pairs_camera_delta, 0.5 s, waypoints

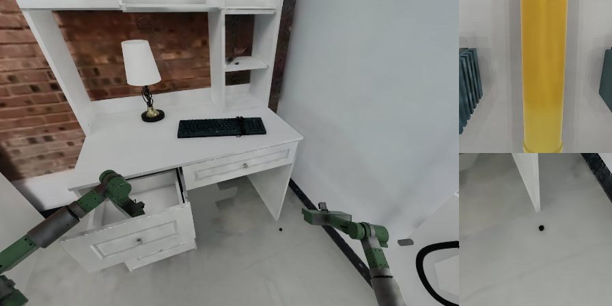R 380 265 895, -3 9 100, 100 5 3, 86. L -379 291 819, 2 75 66, 81 37 -45, 59. Base. Camera 543, 1 -79 -62

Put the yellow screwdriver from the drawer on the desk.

R: position x=+0 y=+0 z=+0 rotation rx=+0.0 ry=+0.1 rz=+0.0 | L: position x=-1 y=+3 z=+2 rotation rx=-0.5 ry=-0.2 rz=-0.2 grip=-59 | base forward=+0 left=+0 turn_left=+0.0
